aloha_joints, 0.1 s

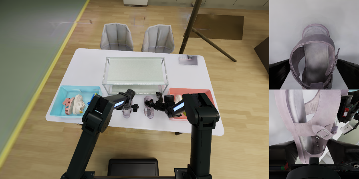R joints 5 140 58 33 -41 29, 421 -110 75, 42 69 -59, 1 64 77, 52. L joints -26 150 97 -31 -2 -18, 395 49 28, 3 -2 -100, 15 99 -1, 82. Camera 151 -1 859, 45 -1 -89, -2 -100 0
[-0.449, 2.616, 1.689, -0.536, -0.030, -0.322, 0.98, 0.081, 2.441, 1.019, 0.580, -0.709, 0.505, 0.62]

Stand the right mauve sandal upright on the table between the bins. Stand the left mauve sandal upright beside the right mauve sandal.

[-0.451, 2.589, 1.674, -0.558, -0.031, -0.321, 1.00, 0.081, 2.441, 1.019, 0.580, -0.709, 0.505, 0.13]
